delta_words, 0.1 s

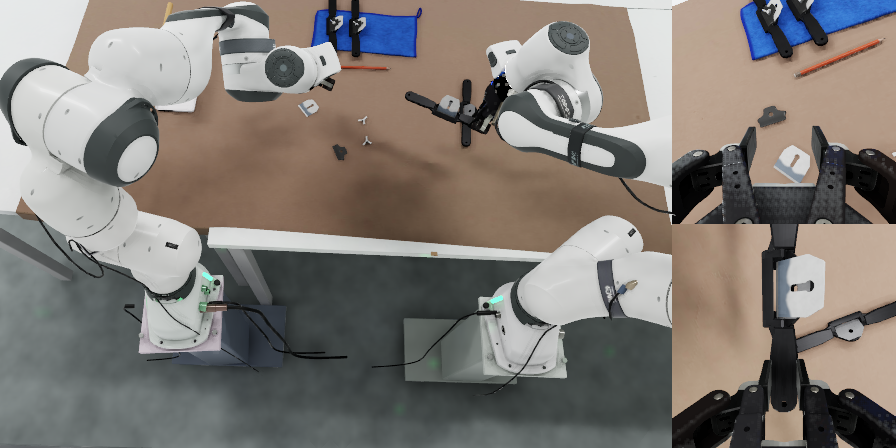R 330 963 646, -16 97 18, 44 -9 89, 24. L -53 1001 802, 10 80 59, 92 16 -37, 53. Camera 1114, 1 93 37, 100 -1 0

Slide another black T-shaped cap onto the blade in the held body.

R right 0 close 24 L left 4 down 25 away 11 tipnear 1 cw 1 tipright 1 open 1
